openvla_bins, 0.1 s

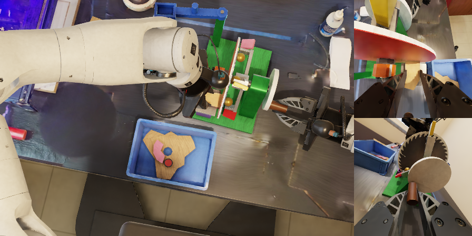R 231 -29 1006, -85 -34 41, 23 -93 -29, 20. L 73 -46 982, 35 29 89, -21 95 -23, 32. Camera 1068, 0 -23 -97

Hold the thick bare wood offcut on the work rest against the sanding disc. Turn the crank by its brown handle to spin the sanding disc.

130 122 131 128 128 128 0 128 128 128 128 128 128 0
